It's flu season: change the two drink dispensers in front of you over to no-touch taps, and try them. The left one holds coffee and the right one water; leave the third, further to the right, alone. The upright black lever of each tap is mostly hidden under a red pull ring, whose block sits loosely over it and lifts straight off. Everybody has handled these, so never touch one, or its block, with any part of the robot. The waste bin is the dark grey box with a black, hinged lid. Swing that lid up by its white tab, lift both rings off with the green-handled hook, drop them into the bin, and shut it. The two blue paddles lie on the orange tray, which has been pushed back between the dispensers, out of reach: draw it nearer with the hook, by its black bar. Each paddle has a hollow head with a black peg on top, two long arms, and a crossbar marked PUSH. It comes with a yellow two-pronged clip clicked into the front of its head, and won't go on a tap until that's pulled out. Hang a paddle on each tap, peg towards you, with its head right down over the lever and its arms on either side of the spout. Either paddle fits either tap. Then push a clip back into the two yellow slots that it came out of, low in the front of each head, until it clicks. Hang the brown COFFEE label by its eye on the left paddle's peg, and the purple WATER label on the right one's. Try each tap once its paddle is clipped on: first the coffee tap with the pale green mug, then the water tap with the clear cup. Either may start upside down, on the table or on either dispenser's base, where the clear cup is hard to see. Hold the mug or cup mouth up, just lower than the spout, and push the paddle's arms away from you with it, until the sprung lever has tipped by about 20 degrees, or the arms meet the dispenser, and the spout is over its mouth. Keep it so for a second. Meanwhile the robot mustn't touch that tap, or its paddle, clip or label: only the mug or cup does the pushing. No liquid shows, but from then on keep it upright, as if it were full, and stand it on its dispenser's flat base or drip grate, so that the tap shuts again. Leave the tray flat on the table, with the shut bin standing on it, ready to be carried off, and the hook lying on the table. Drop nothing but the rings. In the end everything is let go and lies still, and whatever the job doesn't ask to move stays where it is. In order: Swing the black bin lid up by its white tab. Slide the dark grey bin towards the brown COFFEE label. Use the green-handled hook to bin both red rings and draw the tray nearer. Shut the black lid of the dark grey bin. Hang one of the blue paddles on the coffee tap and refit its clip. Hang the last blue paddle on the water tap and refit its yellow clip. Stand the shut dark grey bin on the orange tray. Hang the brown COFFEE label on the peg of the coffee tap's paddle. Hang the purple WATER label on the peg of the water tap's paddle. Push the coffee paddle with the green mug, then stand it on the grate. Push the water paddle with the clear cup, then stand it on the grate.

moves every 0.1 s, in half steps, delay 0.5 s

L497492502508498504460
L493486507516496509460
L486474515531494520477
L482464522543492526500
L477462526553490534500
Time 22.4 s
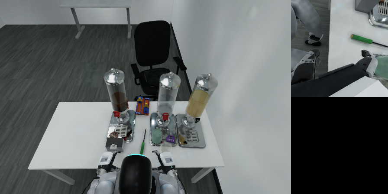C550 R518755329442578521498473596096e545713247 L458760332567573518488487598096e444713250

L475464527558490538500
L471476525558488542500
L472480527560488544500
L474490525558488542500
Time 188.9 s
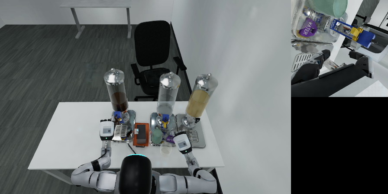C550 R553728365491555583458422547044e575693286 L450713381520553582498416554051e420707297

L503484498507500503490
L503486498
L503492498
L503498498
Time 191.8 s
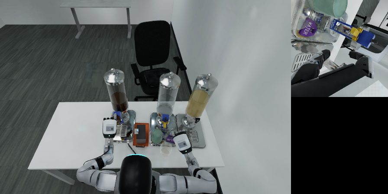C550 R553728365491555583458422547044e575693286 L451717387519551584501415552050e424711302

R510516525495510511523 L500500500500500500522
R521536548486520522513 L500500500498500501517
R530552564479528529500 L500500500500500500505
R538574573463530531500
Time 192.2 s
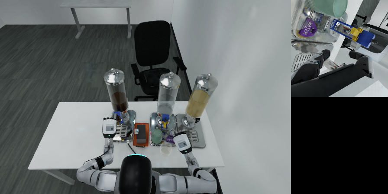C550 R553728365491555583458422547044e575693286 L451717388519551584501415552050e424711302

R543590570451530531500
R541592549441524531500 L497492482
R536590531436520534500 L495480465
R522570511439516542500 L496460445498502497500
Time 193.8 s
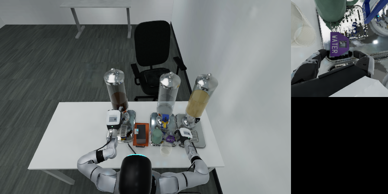C550 R559763373457589514523496597062e572700297 L465704389540562567486431571061e424703312

R498492508 L497492502
R499494506 L497494502
R499494506 L498494501
R501494504
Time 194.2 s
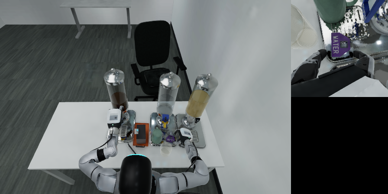C550 R559763373455588513525499597062e572700297 L466704391542563565485434573061e425704313

R499496503
hold
hold
hold
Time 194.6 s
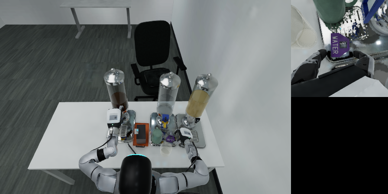C550 R559763374455588514525498597062e572701297 L466703391541563566485433573061e425704313

R492514503
R486524505
R486528505
R493528500
R493528497
R493524497
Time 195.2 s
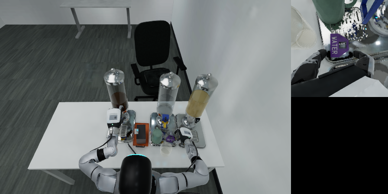C550 R559762374455588514525498597062e572701297 L465703391541562567485433572061e425704313

R494522499
R494522499
R494518499
R493516497
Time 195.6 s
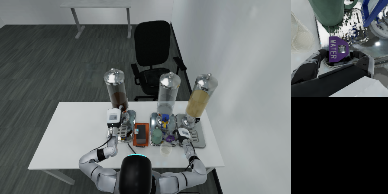C550 R556766375454588515525497597062e570704298 L465703391541562567485433572061e425704313

R493514497
R495512496
R498510497
R499508496
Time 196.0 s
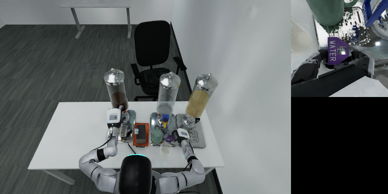C550 R555769376454588515525497597062e569706299 L466703391541563566485433573061e425704313

R498506497
R498506497
R497506495
R498504497
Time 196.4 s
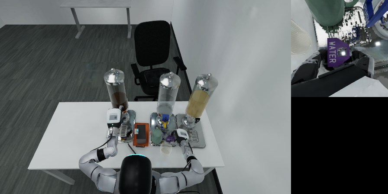C550 R555770376454588515525497597062e569707300 L466703391541563566485433573061e425704313

R499502498
R498504497
R499502498
hold
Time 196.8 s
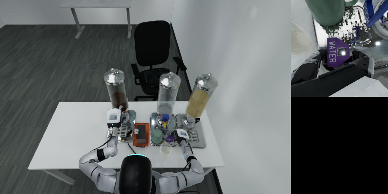C550 R555770376455588515525497597062e568707300 L466703391541563566485433573061e425704313

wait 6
R499502498498500501460
R499502498498500501460
R500500500500500500460
R500500500501500502460
R500500500501500502460
hold
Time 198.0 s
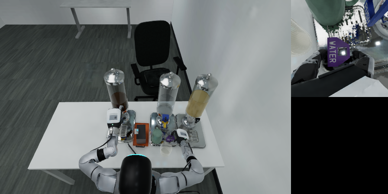C550 R555770376455588514525497597057e568707300 L466703391541563566485433573061e425704313

hold
hold
hold
hold
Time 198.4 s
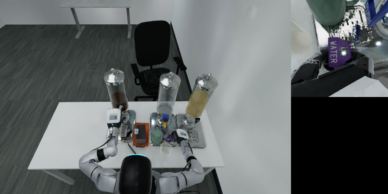C550 R555771376455588514525497597051e568707300 L466703391541563566485433573061e425704313

hold
R500486500
R500472500
R503436508511502505490
R509404520521506510490
R514390520545506515490
R509390516561502521490
R500394493573494518490
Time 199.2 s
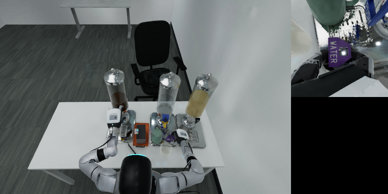C550 R554770375455588514524498597051e569706299 L466703391541563566485433573061e425704313

R499394477577490510490
R483398454578488500490
R469400441577486495490
R448392453571490487490
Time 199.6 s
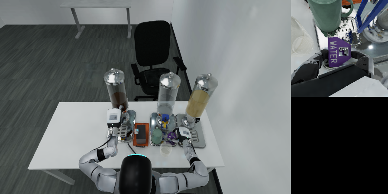C550 R556758376450583526527486595051e572702295 L466703391541563566485433573061e425704313

R435384469565494482490
R433380505551500475490e504490481
R438382530540504470490e502492496
R454396549528502471490
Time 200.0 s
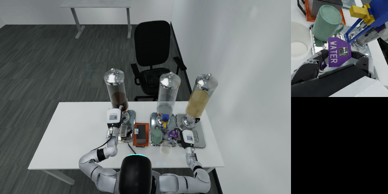C550 R555744371444562555525449582051e572704288 L466703391541563566485433573061e425704313

R464416549518500473490
R480444538510498479490
R487462526506498484490
R493478515502498489490
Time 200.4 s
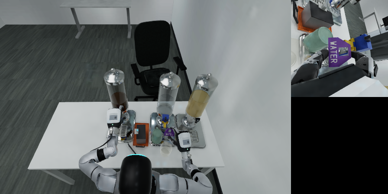C550 R546729367446547570518425563051e573703283 L466703391541563566485433573061e425704313

R495484506503500493490
R496486501
R496486501
R496488501
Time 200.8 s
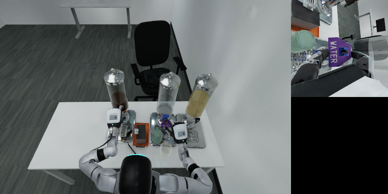C550 R539714376454545576506416554051e573702287 L466703391541563566485433573061e425704313

R496490501
R497490499
R498492501
R498494501
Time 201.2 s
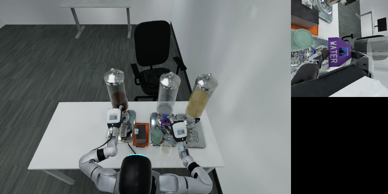C550 R539713377456547576503416554051e574701287 L466703391541563566485433573061e425704313

hold
hold
hold
hold
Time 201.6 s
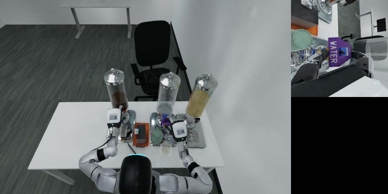C550 R539712377456547577503415553051e574701287 L466703391541563566485433573061e425704313

R501510509500502500490
R501518516502504499490
R503526518
R503532515
R504526512
R501522512
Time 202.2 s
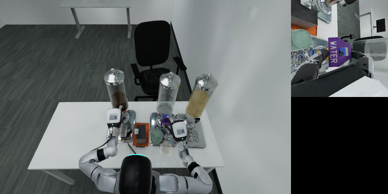C550 R539712377456546577502415553051e574701288 L466703391541563566485433573061e425704313

R500520510
R501520509
R501518509
R500516507
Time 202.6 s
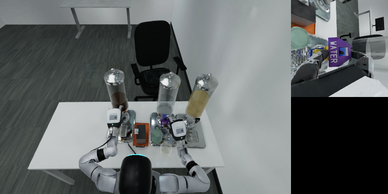C550 R539714381457545578503414551051e572704290 L466703391541563566485433573061e425704313

R498512504
R498510501
R497506499
R497504499
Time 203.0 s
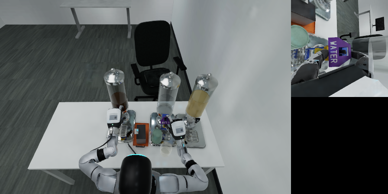C550 R539716382457545578503414551051e571706292 L466703391541563566485433573061e425704313

R497504499
R497504499
hold
hold
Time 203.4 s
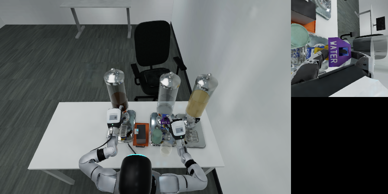C550 R539717383458546578503414552051e571707292 L466703391541563566485433573061e425704313

hold
hold
hold
R500500500498502501540
R500500500498502501540
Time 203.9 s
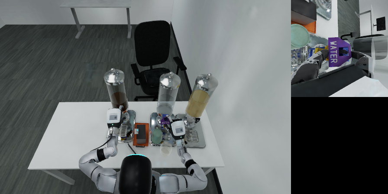C550 R539718383457546578502415552051e571707292 L466703391541563566485433573061e425704313

R500500500500502500539
R500502500500500500517
R502504499500500500509
R503504501
R503504501
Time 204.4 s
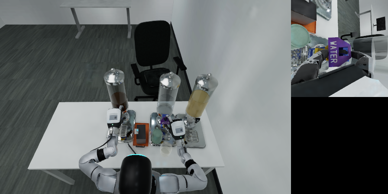C550 R539718383457546578502415552052e570707292 L466703391541563566485433573061e425704313

R503504501
hold
hold
hold
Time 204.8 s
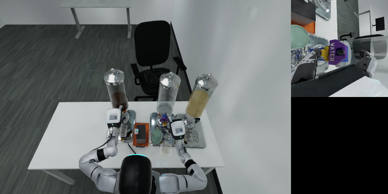C550 R539717383457545578503414551088e570707293 L466703391541563566485433573061e425704313

hold
R508494487
R515484473
R520472448498500497500
R519456433501498494500
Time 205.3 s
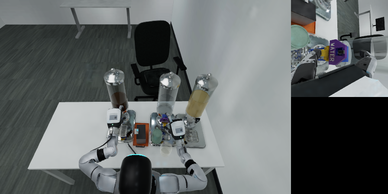C550 R539717383457545578503414551088e571706292 L466703391541563566485433573061e425704313

R474484448500496478500
R427518472497494468500
R400552489490496458500
R396572490483496454500
R402574492477498453500
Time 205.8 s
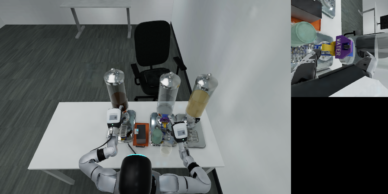C550 R543718377460551576501417555088e573703288 L466703391541563566485433573062e425704313

R405574493473500453500
R426560495469500451500
R446546499465500449500
R474526498467502442500
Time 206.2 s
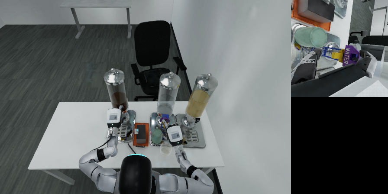C550 R533723372468562572485422561089e573701286 L466703391541563566485433573062e425704313

R488518496470502438500e482488561
R499516496473502433500e477490558
R501516497477502431500
R507516503484502438500
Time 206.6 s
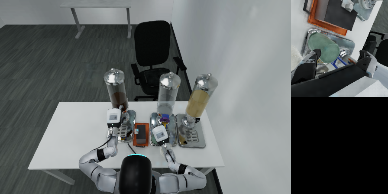C550 R519736372489581558466442574089e569708295 L466703391541563566485433573062e425704313

R512522504488504447500
R511524505493504461500
R505516507496502473500
R503504508501500484500
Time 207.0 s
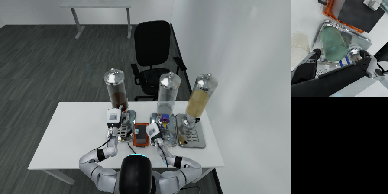C550 R518740372521589539452475584089e566706306 L466703391541563566485433573062e425704313

R498494508504498492500
R494488509507496495500
R491486508506496498500
R491486508507496500500
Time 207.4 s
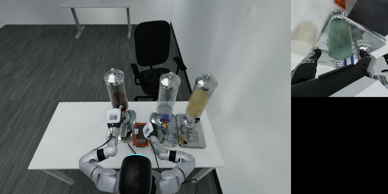C550 R520744372547583530450497587089e560706314 L466703391541563566485433573062e425704313

R491486508507496500500
R493488507507496500500
R495492503
R496496501
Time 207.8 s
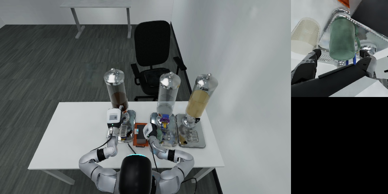C550 R521746372551581527451501587089e559706315 L466703391541563566485433573062e425704313

hold
hold
hold
R509514506
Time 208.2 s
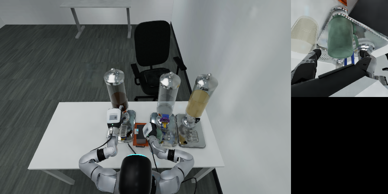C550 R520745373551580530450499587089e559706316 L466703391541563566485433573062e425704313

R517528510
R521530510
R525532507
R519528506
R519528506
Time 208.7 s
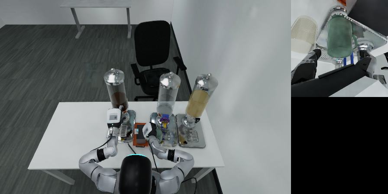C550 R520744373551580531449498586089e559706315 L466703391541563566485433573062e425704313

R518526505
R517524503
R514518500
R514518500
